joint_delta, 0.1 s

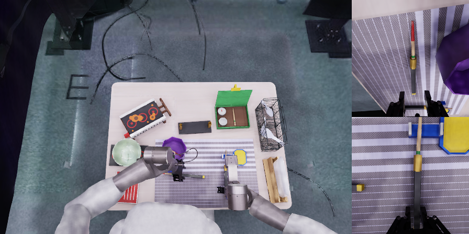R joints -5 62 -50 -121 94 25 -60, 218 -242 14, 22 -1 -98, -4 -100 0, 18. L joints -23 13 56 -97 -137 -51 79, 275 -58 71, -3 -35 -94, 99 -10 1, 35. Camera 74 -17 1281, 35 -1 -94, -1 -100 1

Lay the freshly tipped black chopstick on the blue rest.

R502507504488511502489508 L507499498509497510488501
